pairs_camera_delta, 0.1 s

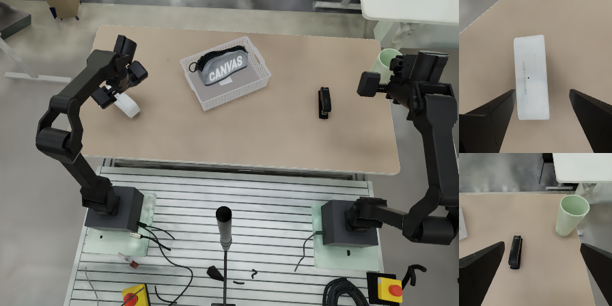R 439 -207 820, 4 -47 88, 100 8 0, 86. L -372 -214 996, -29 8 95, 71 -66 27, 61. Camera 965, 1 -37 -93

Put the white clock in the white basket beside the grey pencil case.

R: position x=+0 y=+0 z=+0 rotation rx=+0.1 ry=+0.0 rz=+0.0 | L: position x=-9 y=+7 z=-3 rotation rx=+0.2 ry=-1.7 rz=-2.9 grip=-1
